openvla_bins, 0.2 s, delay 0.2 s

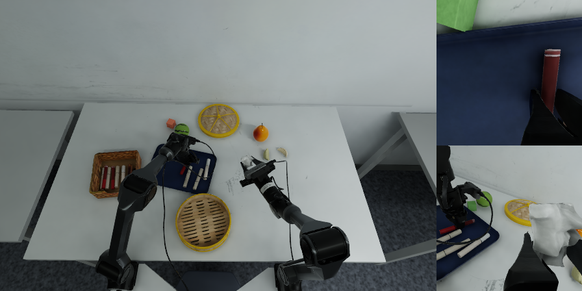R 117 67 986, -43 -61 67, 87 -47 14, 43. L -151 79 1167, 2 43 90, 94 29 -17, 23. Camera 1045, 2 -54 -84

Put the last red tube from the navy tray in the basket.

123 129 129 128 127 126 97 128 125 123 127 128 128 0
